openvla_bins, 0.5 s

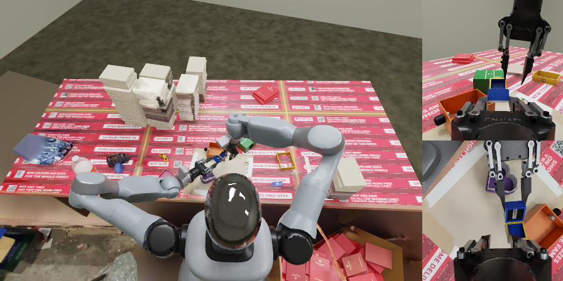R 89 88 1234, -7 51 86, -57 -73 38, 35. L 25 106 1242, 74 -38 55, 65 62 -44, 36. Camera 1192, -2 -56 -83

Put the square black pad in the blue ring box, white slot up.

145 137 142 99 90 186 85 130 129 127 129 128 128 0
